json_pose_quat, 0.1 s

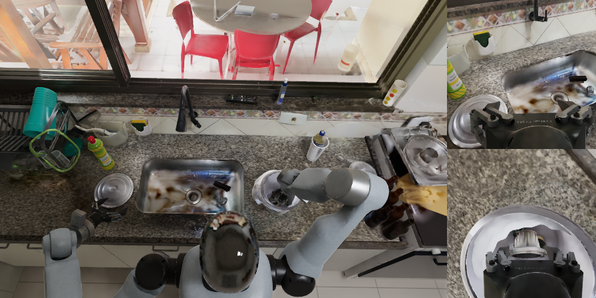R 387 -288 274, 23 -11 -97, -71 66 -24, 67. L 301 461 373, 76 -30 -58, -38 -92 -3, 102. Camera -157 19 1479, 56 -1 -83, 1 -100 2
{"right": {"position": [0.387, -0.288, 0.274], "rotation": [0.082, -0.402, 0.907, -0.094], "gripper": 0.067}, "left": {"position": [0.301, 0.461, 0.373], "rotation": [0.078, 0.870, -0.178, 0.453], "gripper": 0.102}}

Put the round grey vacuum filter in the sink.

{"right": {"position": [0.386, -0.290, 0.267], "rotation": [0.082, -0.402, 0.907, -0.095], "gripper": 0.068}}
